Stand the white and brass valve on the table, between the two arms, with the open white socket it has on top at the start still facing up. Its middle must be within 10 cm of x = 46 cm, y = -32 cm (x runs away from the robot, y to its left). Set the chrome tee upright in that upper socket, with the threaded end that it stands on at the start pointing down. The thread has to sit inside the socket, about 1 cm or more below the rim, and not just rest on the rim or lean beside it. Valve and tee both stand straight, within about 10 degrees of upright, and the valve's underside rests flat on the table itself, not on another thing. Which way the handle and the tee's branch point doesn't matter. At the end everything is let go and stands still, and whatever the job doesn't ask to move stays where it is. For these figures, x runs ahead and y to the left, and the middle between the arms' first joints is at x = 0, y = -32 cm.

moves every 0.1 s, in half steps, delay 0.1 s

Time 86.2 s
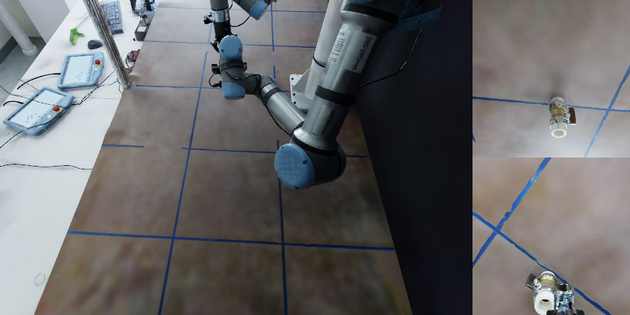C556 R487706531510599486582500558024 L492694488495580559400500491062

R501522448 L505474463506494501500
R501514468 L502486480
R502508482 L501492490
R503504490 L499496494
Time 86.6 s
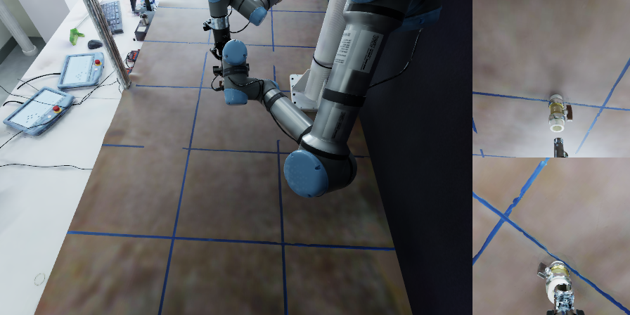C556 R487709524510599486582500558024 L493690482492578562401500488062

R503502494 L498496496
hold
hold
hold
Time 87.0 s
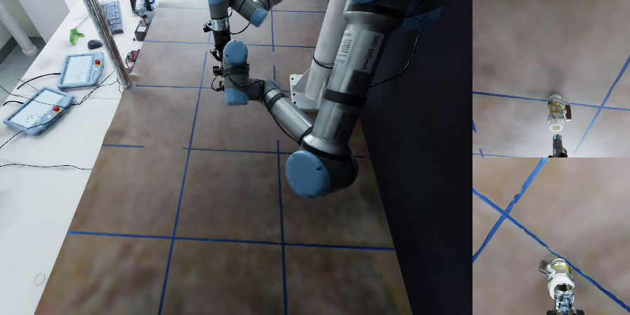C556 R487709522510599486582500558024 L492689482492578562401500487062

hold
hold
hold
hold
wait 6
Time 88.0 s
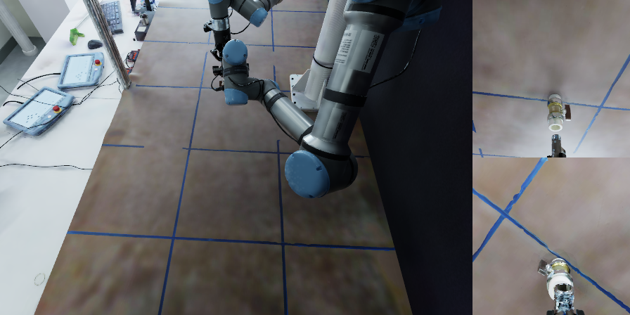C556 R487709523510599486582500558024 L492689482492578562401500487062

R500506498
R501512494
R501516494
R503520492
R503522492
R503522494
R503522494
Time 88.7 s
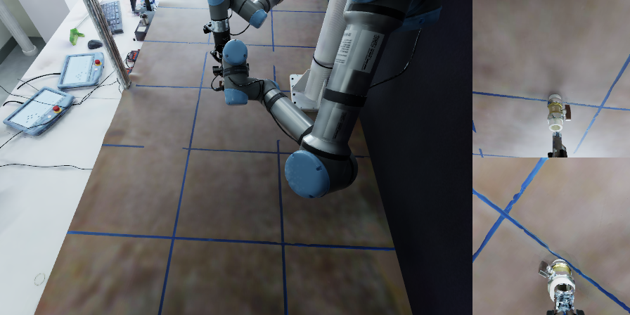C556 R487711522510599486582500558024 L492689482492578562401500487062

R504520496
R504520498
R504520498
R504520498
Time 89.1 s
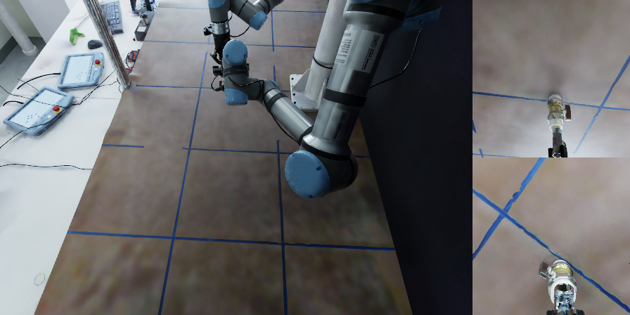C556 R487713522510598486582500558024 L492689482492578562401500487062

R504520498
R504520498
R504518498
R504516498
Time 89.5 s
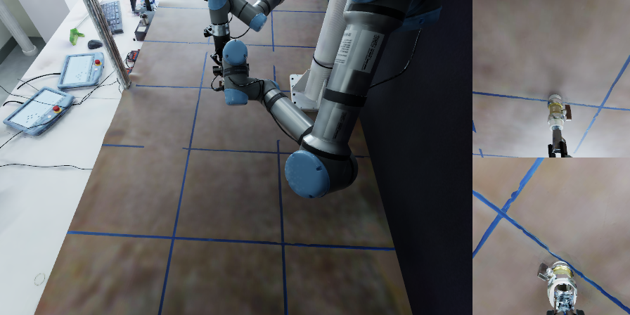C556 R487715522510598486582500558024 L492690482492578562401500487062

R502514498
R502512500
R502510500
R504506500
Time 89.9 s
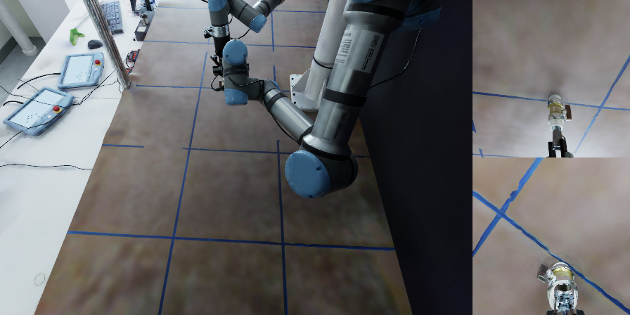C556 R487717522510598486582500558024 L492690482492578562401500487062

R504506498
R504504498
R504504498
hold
hold
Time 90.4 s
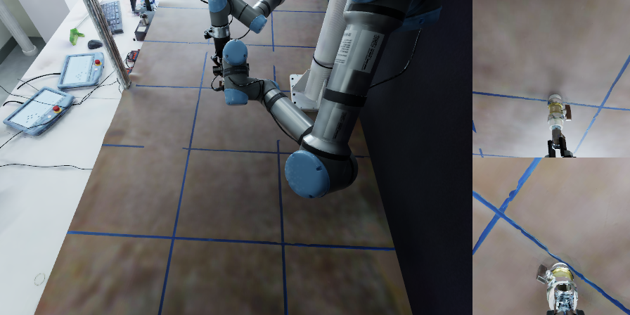C556 R488717522510599486582500558024 L492689482492578562401500487062

hold
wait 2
R498498500500500500530
R498498500500500500530
R498498500500500500530
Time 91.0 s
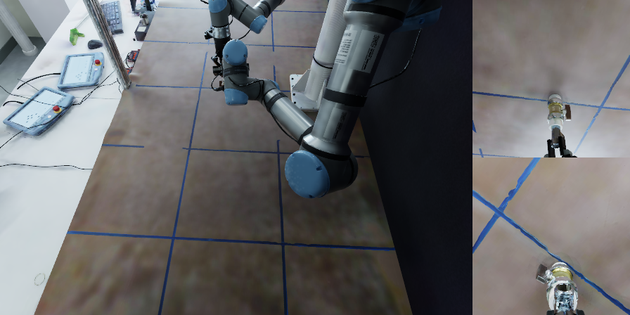C556 R488717521510599486582500558024 L492689482492578562401500487062

R498498500500500500530
R498486502500500500522
R496474504500500500507
R495452507
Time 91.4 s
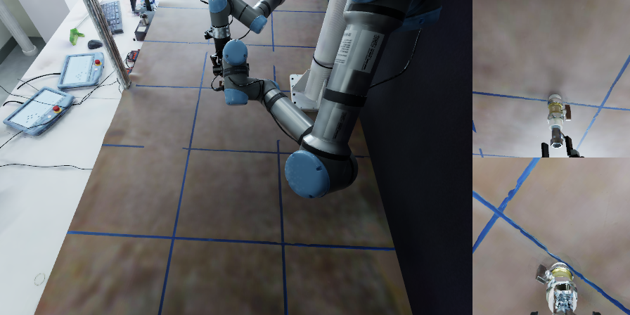C556 R488717522510599486582499558054 L492689482492578562401500487062

R492432505
R494406503
R496386502
R498384498
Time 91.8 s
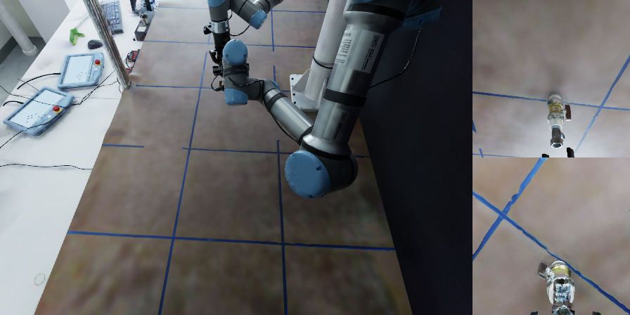C556 R487710523510599486582499558054 L492689482492578562401500487062

R500386498
R502416496
R502442496
R500466498
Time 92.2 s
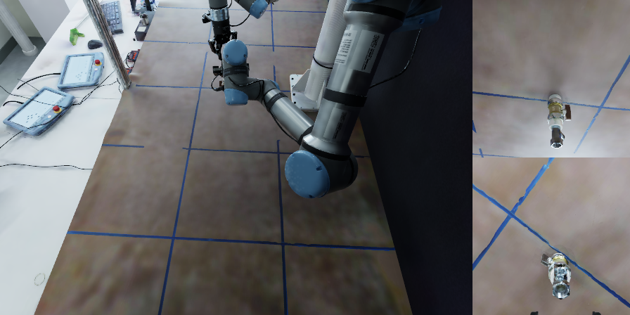C556 R487698523510599486582499558054 L492689482492578562401500487062

R500482498
R500490498
R500494498
R500494498
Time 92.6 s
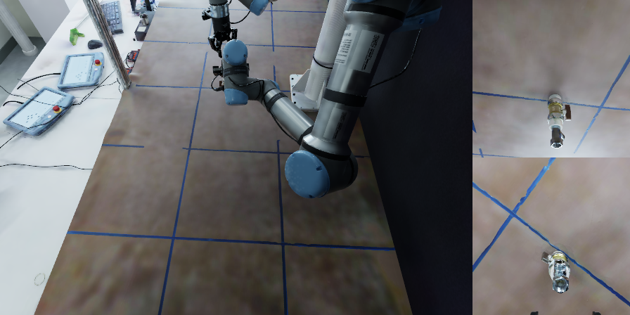C556 R487695522510599486582499558054 L492689482492578562401500487062

hold
hold
hold
hold
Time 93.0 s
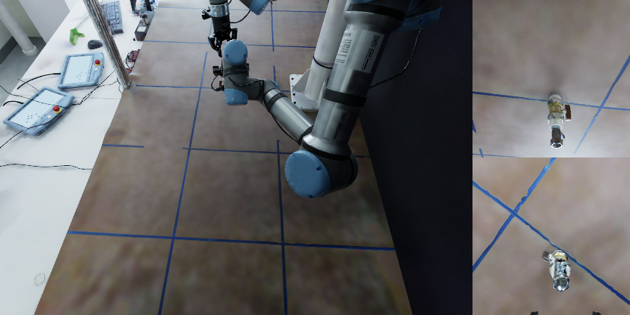C556 R487694522510599486582500558054 L492689482492578562401500487062

hold
hold
hold
hold
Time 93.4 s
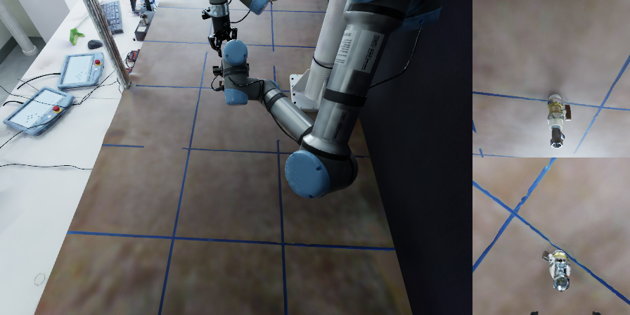C556 R487694522510599486582500558054 L492689482492578562401500487062

hold
hold
hold
hold
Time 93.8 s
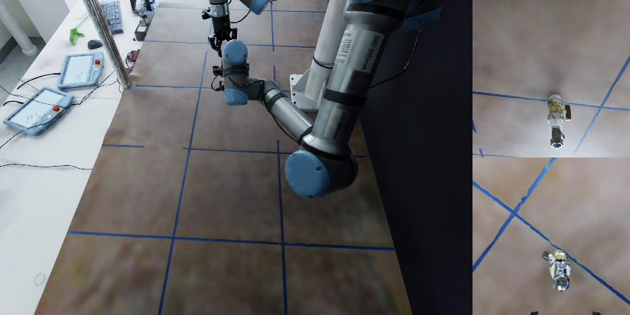C556 R487694522510599486582500558054 L492689482492578562401500487062

hold
hold
hold
hold
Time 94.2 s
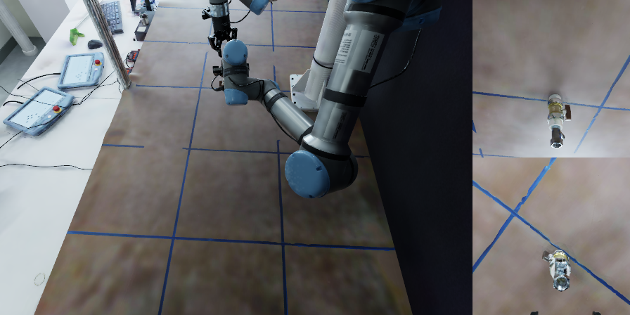C556 R487694522510599486582500558054 L492689482492578562401500487062

done
